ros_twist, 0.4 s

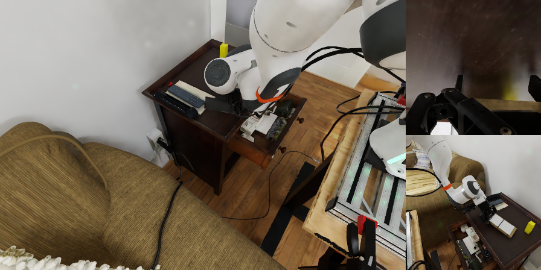R 569 -20 9, 26 -61 -75, 93 37 1, 80. Camera 235 540 587, 38 -43 -82, -78 -63 -4

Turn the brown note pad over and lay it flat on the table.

twist: {linear: {x: -0.002, y: 0.000, z: 0.000}, angular: {x: 0.00, y: 0.00, z: 0.00}}
gripper: {position: 0.088}
